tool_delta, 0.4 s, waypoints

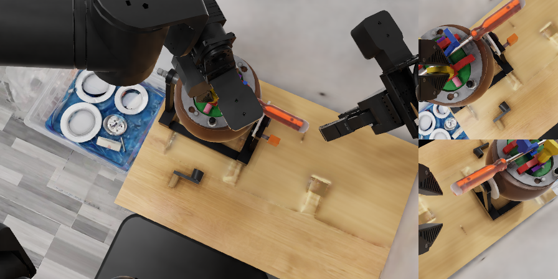R 232 647 175, -25 97 4, 84 19 51, 43. L 7 629 236, 9 99 11, -89 13 -44, 12. Camera 884, 0 97 23, 100 0 0

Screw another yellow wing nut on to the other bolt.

R500500500500500500501 L500500501500501594498
